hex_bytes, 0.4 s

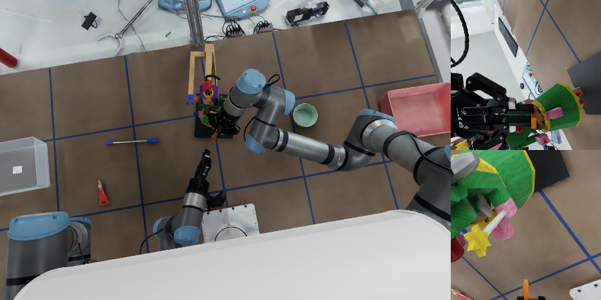R -40 1033 259, -38 88 -29, 84 19 -51, 17. L -77 1002 166, 17 37 92, -38 88 -28, 21. Camera 1347, -1 98 18, 100 1 0

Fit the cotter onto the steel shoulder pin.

7FE808802800800800FFF82C7FA8DE800800800C2B
